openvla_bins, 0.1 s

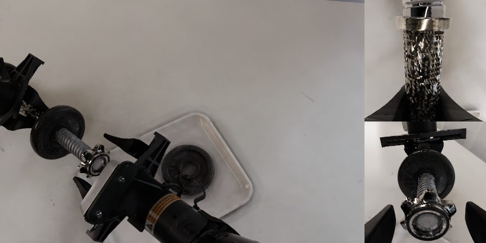R -123 59 569, -72 -42 55, 56 -82 11, 68. L -245 -9 672, 43 33 84, 54 -84 6, 23. Camera 647, 0 -48 -88

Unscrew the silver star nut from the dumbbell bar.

128 128 128 98 112 149 174 128 128 128 128 128 128 0
